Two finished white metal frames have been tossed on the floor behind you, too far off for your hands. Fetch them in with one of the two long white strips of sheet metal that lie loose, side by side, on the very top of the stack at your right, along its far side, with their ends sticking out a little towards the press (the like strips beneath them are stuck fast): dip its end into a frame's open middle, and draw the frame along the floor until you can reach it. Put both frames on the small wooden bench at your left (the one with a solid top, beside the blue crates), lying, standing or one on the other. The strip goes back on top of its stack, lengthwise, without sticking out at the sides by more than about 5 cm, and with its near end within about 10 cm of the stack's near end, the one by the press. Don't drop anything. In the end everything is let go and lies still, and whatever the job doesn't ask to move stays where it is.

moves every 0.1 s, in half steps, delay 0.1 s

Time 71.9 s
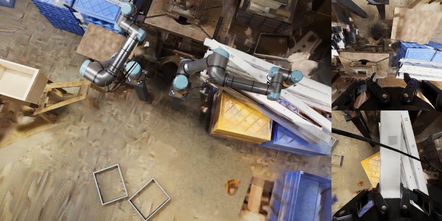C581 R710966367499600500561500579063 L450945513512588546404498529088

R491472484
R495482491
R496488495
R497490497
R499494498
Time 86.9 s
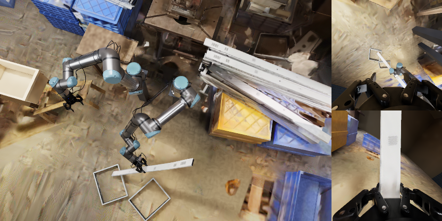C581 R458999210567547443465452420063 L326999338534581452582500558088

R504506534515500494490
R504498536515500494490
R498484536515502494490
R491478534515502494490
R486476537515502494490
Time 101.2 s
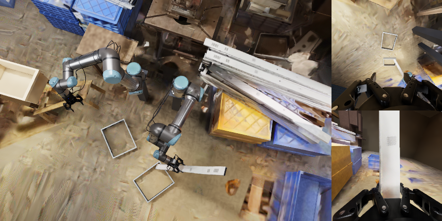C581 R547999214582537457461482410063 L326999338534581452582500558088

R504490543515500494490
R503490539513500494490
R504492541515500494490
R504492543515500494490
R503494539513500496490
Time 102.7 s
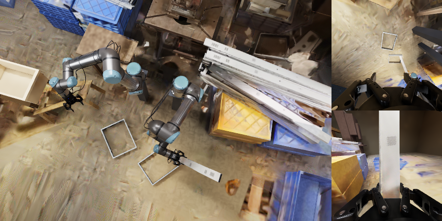C581 R550999232586537464460505409063 L326999338534581452582500558088

R502500543515500495490
R501500539513500494490
R502502541513500494490
R502502543515500494490
R502502541513500494490
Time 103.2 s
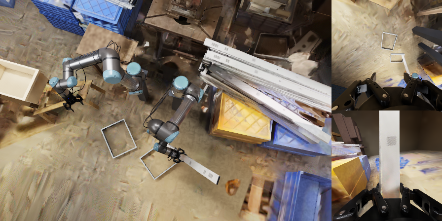C581 R551999238587537467460513409063 L326999338534581452582500558088

R502504543513500494490
R502506543515500494490
R502506541513500494490
R502508543513500496490
R503508545513500496490
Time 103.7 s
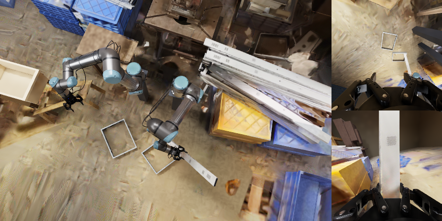C581 R551999245588536470461520410063 L326999338534581452582500558088

R504508543513500496490
R504510543513500494490
R503512545515500494490
R503510537511500495490
R503512539513500494490
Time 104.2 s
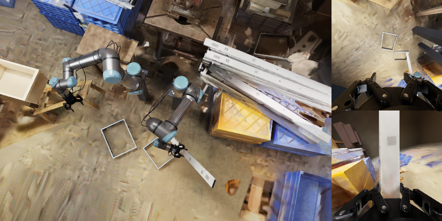C581 R552999251589536472461527412063 L326999338534581452582500558088

R506514540513500494490
R504508536510500497490
R505502532506500498490
R506478521498500501490
R507458510491500505490
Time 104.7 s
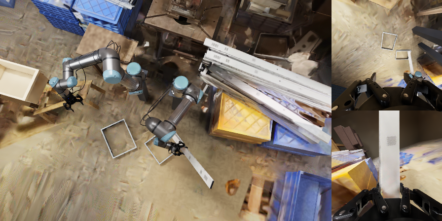C581 R553999256590535473462532413063 L326999338534581452582500558088

R507410502487500506490
R505370496485500506490
R505338496487500506490
R505318496489500505490
R504356499493500504490
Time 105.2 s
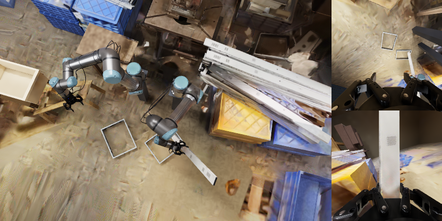C581 R554999256589536471461526412063 L326999338534581452582500558088

R500364487493490512490
R495370476492482523490
R492368465491474534490
R489362457492468542490
R488360451491466547490
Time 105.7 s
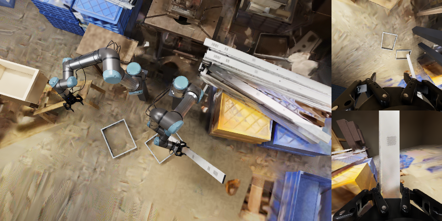C581 R554999253587544476465518408063 L326999338534581452582500558088

R487358448489464547490
R487360448489464547490
R485360448489464547490
R485360448489464547490
R485362450489466547490
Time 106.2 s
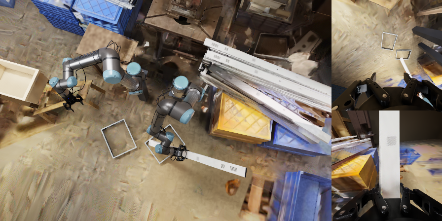C581 R552999245577563489480507402063 L326999338534581452582500558088

R485362450489466547490
R485362450489466547490
R485364450490466545490
R485364450490466545490
R485364450490466545490
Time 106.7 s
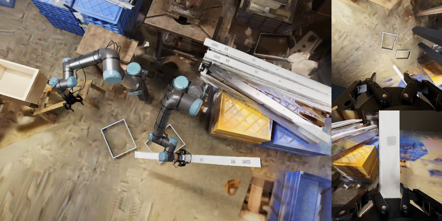C581 R549999237561579498497499400063 L326999338534581452582500558088

R483364451490466545490
R483364451490466545490
R483364451490466545490
R483364451490466545490
R486364452488466545490
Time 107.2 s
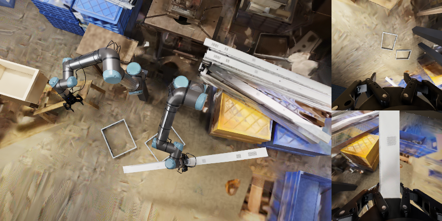C581 R547999230542591503515496401063 L326999338534581452582500558088

R486364452488466545490
R486364452488466545490
R483364451490466543490
R483364451490466543490
R483366451490466545490
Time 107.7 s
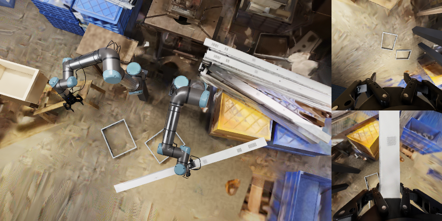C581 R545999222519598503533496406063 L326999338534581452582500558088

R483368451490466545490
R487400464493474533490
R491430476495482525490
R494458487498490513490
R496478495498496507490
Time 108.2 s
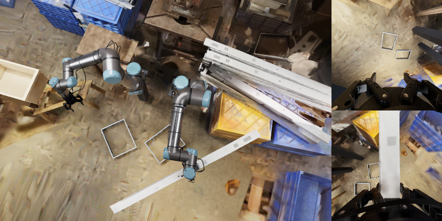C581 R543984216502600500546499411063 L326999338534581452582500558088

R497488497
R498494499
hold
hold
hold
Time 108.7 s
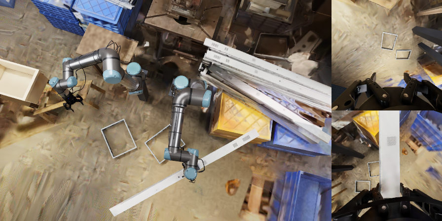C581 R543982216500600500547500412063 L326999338534581452582500558088

hold
R511502501500498500490
R542506502500490500490
R592512502500480500490
R654522507500466500490
R718532517502452499490
R782546536502436499490
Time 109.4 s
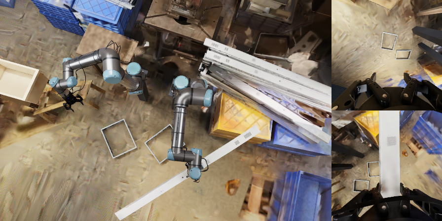C581 R555983216500600499555499417063 L326999338534581452582500558088

R733540533502448499490
R775544556500438500490
R706534548500454500490
R761544577500440500490
R701536566502454499490
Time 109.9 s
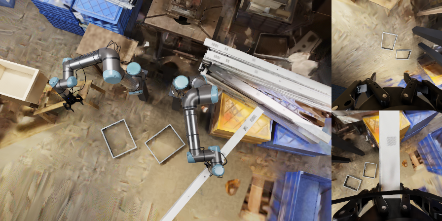C581 R593988222500600499577500436063 L326999338534581452582500558088

R765546605502438499490
R705538587502452499490
R770548637500434500490
R709538613500450500490
R768550671500432500490
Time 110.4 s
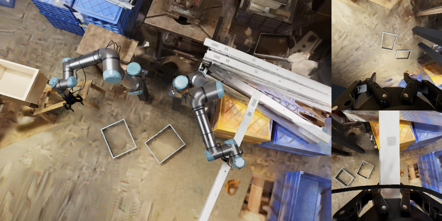C581 R629994237500600500592499462063 L326999338534581452582500558088

R706540639501446502490
R758552703501430502490
R696542663501446502490
R744552732500428500490
R684542685502444499490
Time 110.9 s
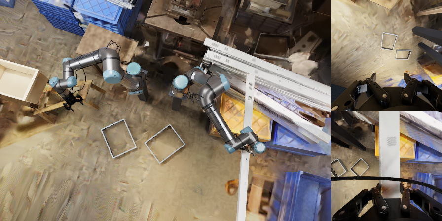C581 R663999262500600499600500492063 L326999338534581452582500558088

R721554760502428499490
R665544706502444499490
R619534657502458501490
R642542721501446502490
R607534673501458502490
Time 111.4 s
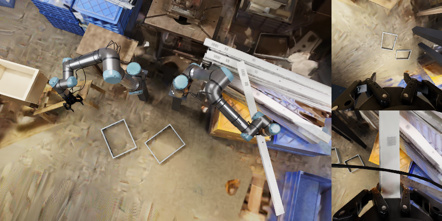C581 R689999292500600500598500522063 L326999338534581452582500558088

R645546766500438500490
R611538713500450500490
R627548790500434500490
R590540728500450500490
R595550793500436500490
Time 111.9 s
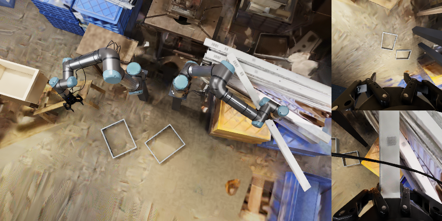C581 R709999328500600500587500549063 L326999338534581452582500558088

R567540726500452500490
R566546781501440502490
R545536714501454502490
R539542760501446502490
R527532696500460500490
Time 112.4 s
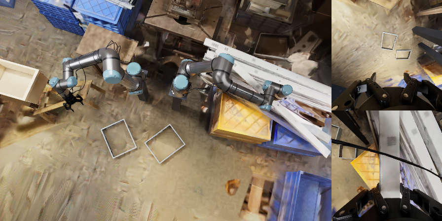C581 R719999365500600500570500571063 L326999338534581452582500558088

R521536732500452500490
R511540747500450500490
R503534701501460502490
R496534699501460502490
R490530672501464502490
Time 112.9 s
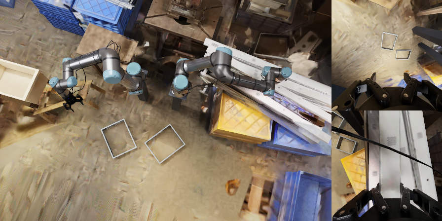C581 R721999398500600500552500586063 L326999338534581452582500558088

R491526638500472500490
R492518598500480500490
R495514560500488500490
R495512531500494500490
R496510516
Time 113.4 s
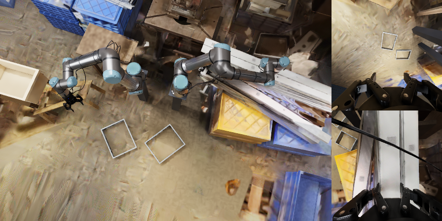C581 R721999415500600500541500591063 L326999338534581452582500558088

R498508507
R499506502
R498506501
R498504501
hold
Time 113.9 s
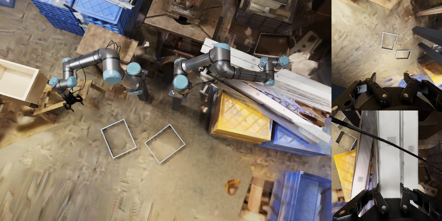C581 R720999416500600500541500591063 L326999338534581452582500558088

hold
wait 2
R502528499
R502580499
R502608499
R500596500
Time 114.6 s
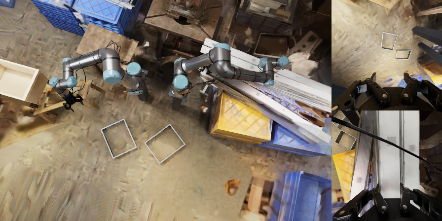C581 R720999416500600500540500591063 L326999338534581452582500558088

R500568500
R500538500
R500518500
R500508500
R500504500
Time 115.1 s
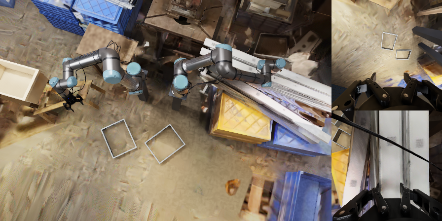C581 R720999416500600500541500591063 L326999338534581452582500558088

hold
hold
hold
hold
R500498500500500500520
R500498500500500500520
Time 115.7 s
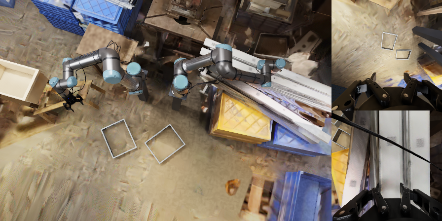C581 R720999416500600500541500591063 L326999338534581452582500558088

R500498500500500500520
R500498500500500500520
R500498500500500500514
hold
hold
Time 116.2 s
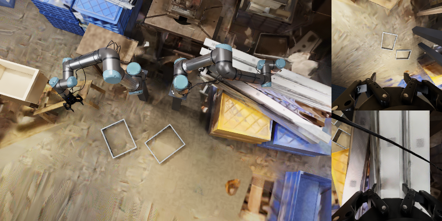C581 R720999416500600500541500591083 L326999338534581452582500558088

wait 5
R500456500
R500414500
R484378496
R467356495
R452346493
R441340492
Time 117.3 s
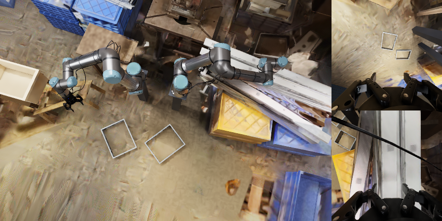C581 R718999415500600500541500591083 L326999338534581452582500558088

R435338490
R432338489
R445378491
R462418492
R478454496
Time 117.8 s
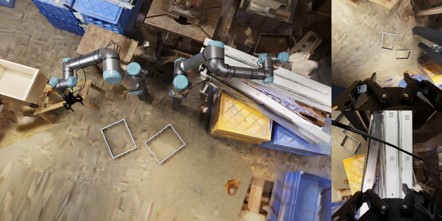C581 R709999414500600500541500591083 L326999338534581452582500558088

R489478497
R495490497
hold
hold
R502504499
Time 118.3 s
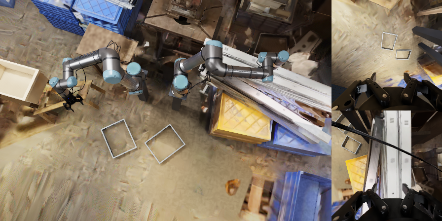C581 R708997414500600500541500591083 L326999338534581452582500558088

R502506499
R502506501
R502504501
R502506501
R501506502
R500504500
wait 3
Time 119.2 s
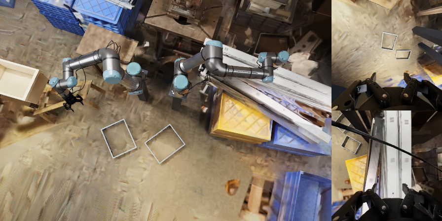C581 R708998414500600500541500591083 L326999338534581452582500558088

hold
L499506496
L497522482502494501500
L494548458503488503500
L493582427506478505500
L494620393509468508500
L502660358512458511500
L517700324512450513500
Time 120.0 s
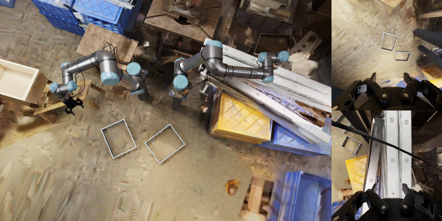C581 R708998414500600500541500591083 L325999328537583458575500566088

L518666355510460512500
L538696332510454514500
L567730311511448516500
L560690344510458514500
L597734319511450516500
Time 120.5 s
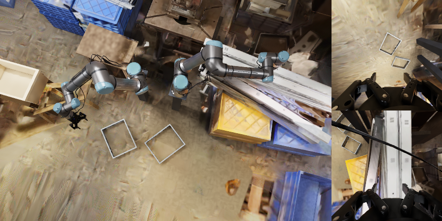C581 R708998414500600500541500591083 L330999303539588472557500582088

L579676366508462512500
L620726341507452517500
L598676381506464513500
L650732358505454517500
L621682393504464513500
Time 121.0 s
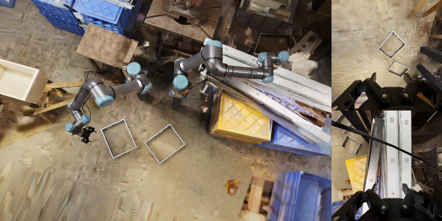C581 R708998414500600500541500591083 L345999281537591484538500593088

L678742376505452517500
L642688408504464513500
L702746401504452520500
L661692430503464516500
L722748432502452520500
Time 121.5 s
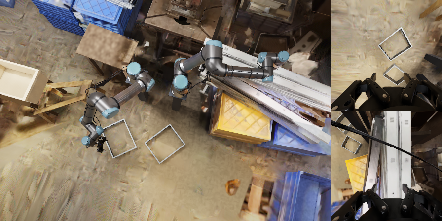C581 R708998414500600500541500591083 L369999265532595494516501599088

L676692454502464514500
L735742468501452518500
L685686483500464515500
L739734504499454519500
L684680510500464515500
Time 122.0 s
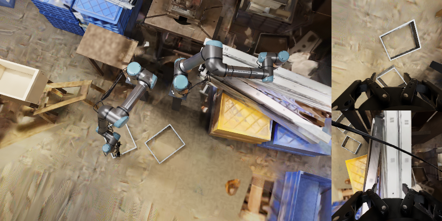C581 R708998414500600500541500591083 L399999259524597501495500600088

L733722540497456518500
L678670537498466513500
L719706571497458518500
L666656561498468513500
L697686596496460516500
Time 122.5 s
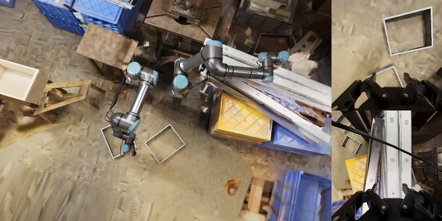C581 R708998414500600500541500591083 L430999264516599504475500597088

L649640579497470511500
L673666614494464514500
L629624591495472512500
L647644623493468512500
L649650646494466514500
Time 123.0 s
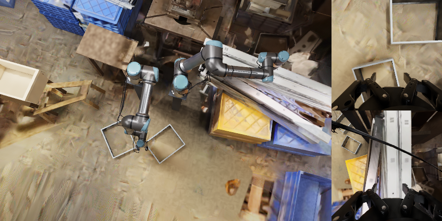C581 R708998414500600500541500591083 L454999278508600504459500591088

L618620624495472510500
L613620635495470510500
L598608634495472510500
L585594625495476510500
L566574602496480507500
